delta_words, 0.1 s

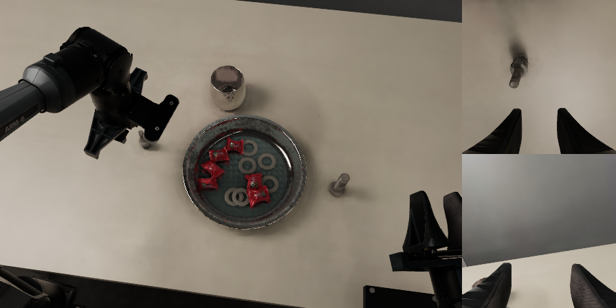R 261 492 160, -7 -4 100, 95 31 8, 45. L -188 630 340, -11 99 8, -41 3 -91, 27. Camera 741, 0 91 42, 100 0 0

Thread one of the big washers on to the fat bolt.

R right 0 close 1 L left 7 up 11 near 12 tipnear 2 ccw 6 tipright 3 close 1
